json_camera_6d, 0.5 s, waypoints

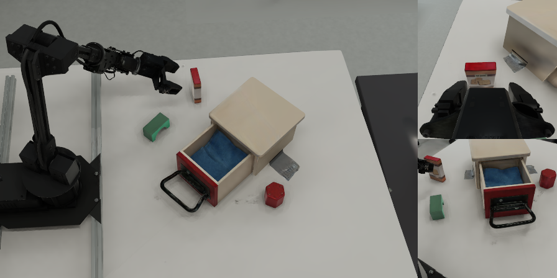R -80 -139 1217, 81 20 55, 17 82 -54, 56. Camera 1043, 0 -54 -84
{"arm": {"position": [-0.080, -0.139, 1.217], "rotation": [0.559, -0.533, -0.636, 0.166, 0.823, -0.544], "gripper": 0.056}}

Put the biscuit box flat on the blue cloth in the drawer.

{"arm": {"position": [-0.065, -0.145, 1.229], "rotation": [0.519, -0.546, -0.657, 0.182, 0.822, -0.539], "gripper": 0.056}}
